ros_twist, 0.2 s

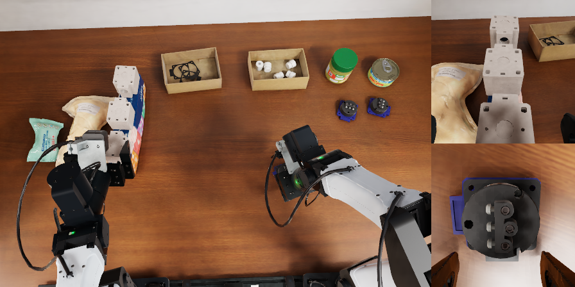R 249 -155 20, 16 6 -99, 33 -95 0, 60. L 311 276 163, 91 -4 -42, -4 -100 0, 88. Camera 19 37 900, 36 0 -93, -3 -100 -1

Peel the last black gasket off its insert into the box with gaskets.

right_twist: {linear: {x: -0.002, y: -0.001, z: -0.005}, angular: {x: -0.01, y: 0.01, z: 0.00}}
right_gripper: {position: 0.060}
left_twist: {linear: {x: -0.013, y: 0.002, z: 0.026}, angular: {x: 0.00, y: 0.06, z: 0.02}}
left_gripper: {position: 0.089}
